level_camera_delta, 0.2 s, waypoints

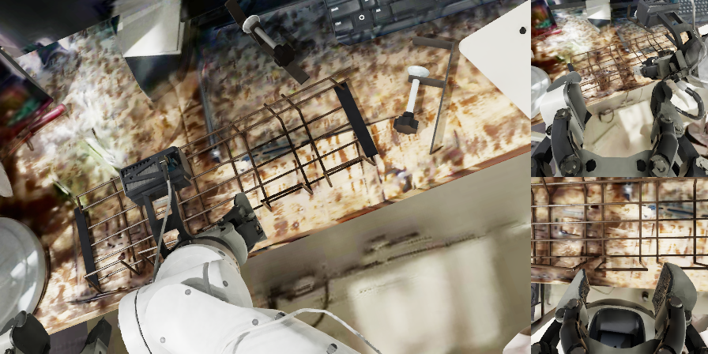R -320 798 291, -20 76 62, 95 0 31, 76. L -427 665 152, 14 30 94, 99 -9 -12, 72. Camera 853, -29 88 38, 95 31 0

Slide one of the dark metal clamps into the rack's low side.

R509460494500498499501 L500500500500500500501
